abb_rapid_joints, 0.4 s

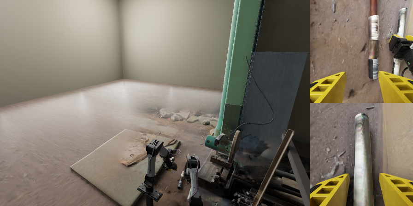R joints 31 143 69 21 28 4, 459 -13 24, 70 -12 -70, 17 -93 32, 44. L joints 2 97 42 -11 14 -20, 335 171 138, 40 -23 -89, 25 -90 34, 49. Camera -830 -450 1262, 77 55 -31, 58 -81 0
T_ROB_R: MoveAbsJ [31.3,142.7,69.0,21.0,27.6,4.3], vmax, fine, tool0;
T_ROB_R: g_MoveTo 44.3;
T_ROB_L: MoveAbsJ [1.6,97.0,41.6,-10.9,13.6,-20.2], vmax, fine, tool0;
T_ROB_L: g_MoveTo 48.5;

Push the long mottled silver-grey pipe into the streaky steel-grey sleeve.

T_ROB_R: MoveAbsJ [31.1,143.1,68.7,23.0,27.3,3.7], vmax, fine, tool0;
T_ROB_R: g_MoveTo 43.7;
T_ROB_L: g_MoveTo 49.8;
